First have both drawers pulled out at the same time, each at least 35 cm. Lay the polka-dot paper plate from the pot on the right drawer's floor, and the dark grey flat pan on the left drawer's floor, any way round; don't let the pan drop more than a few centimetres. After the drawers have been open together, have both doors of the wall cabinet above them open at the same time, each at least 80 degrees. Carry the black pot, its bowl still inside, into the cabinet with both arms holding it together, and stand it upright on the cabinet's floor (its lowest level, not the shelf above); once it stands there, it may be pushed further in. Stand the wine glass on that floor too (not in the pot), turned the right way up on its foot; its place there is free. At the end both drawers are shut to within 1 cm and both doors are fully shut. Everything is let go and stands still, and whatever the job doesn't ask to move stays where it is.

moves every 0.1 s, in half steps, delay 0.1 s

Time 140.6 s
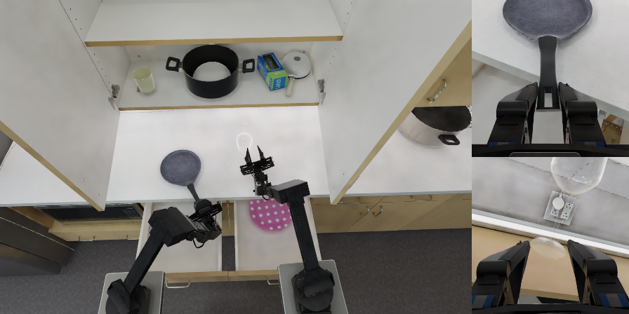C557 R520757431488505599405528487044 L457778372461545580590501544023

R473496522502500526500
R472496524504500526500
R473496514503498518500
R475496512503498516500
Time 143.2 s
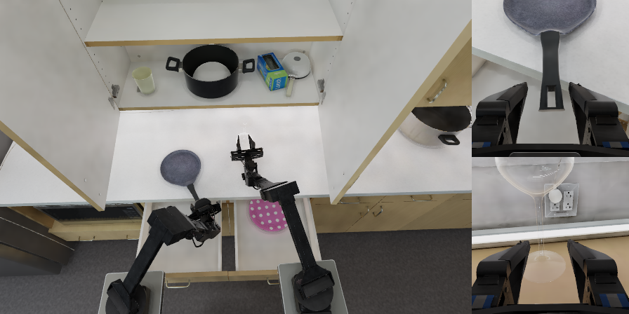C557 R510756451486499599401500486044 L455781372461556573590505544047

R511502551 L494492536468494474500
R511504549 L491494540468494474500
R514502533 L491500548479496479500
R515500517 L493504554491496485500
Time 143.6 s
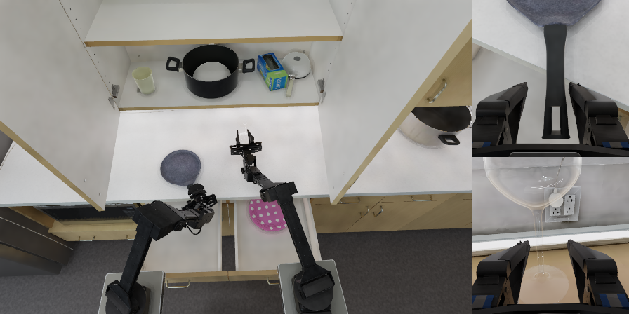C557 R510756457486499599401500486044 L452783377465572560589505545047

R515500509 L491504548497498490500
R516500507 L500506530498500494500
R514500505 L498508524
R508502503 L499508522498500496500
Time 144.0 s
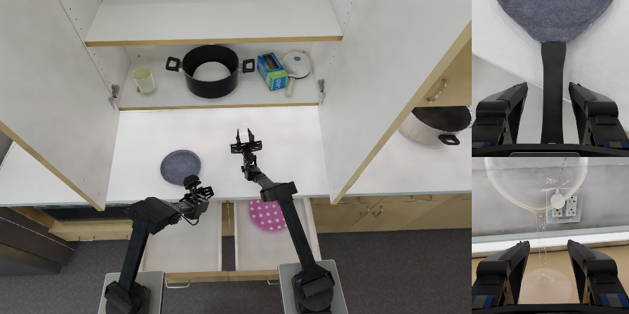C557 R511756458487499599401500487044 L450784383467574558588503547047

R504498500 L496508524
L497506522
L497506520500500496500
L499506518
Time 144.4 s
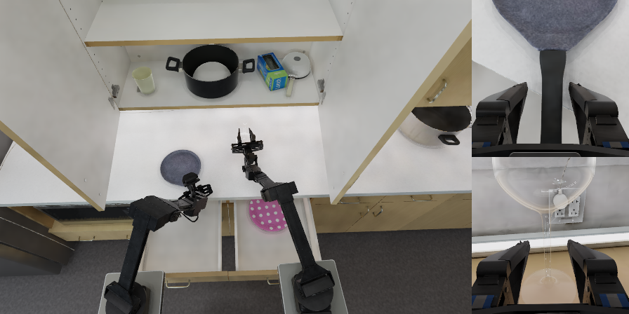C557 R512756458488499599401500488044 L448786386468576557588502547047

L501504518498502496500
L499504518
L503500516
L503498510
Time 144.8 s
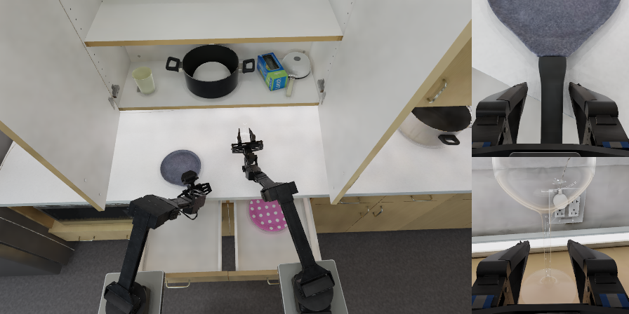C557 R512756458488499599401500488044 L447787388469577556588502547047

L508498506
L508498505
L508496505
L508496505
R500496502 L506496504
L504496504
L504498502
